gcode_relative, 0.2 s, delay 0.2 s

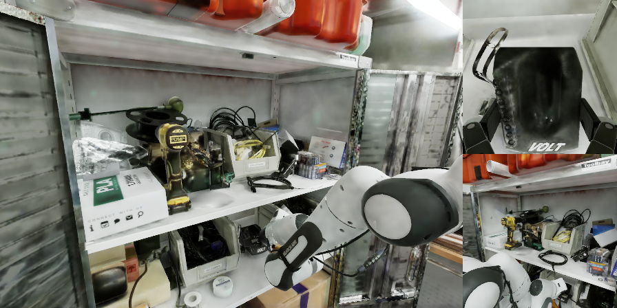R 855 -30 -275, 79 -2 -61, -2 -100 1, 85. Camera 162 448 275, 86 -45 -22, -46 -89 1

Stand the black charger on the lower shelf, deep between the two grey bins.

G91 G1 X-0.3 Y0.1 Z-1.6 A0.1 B-0.2 C0.1 S88.8
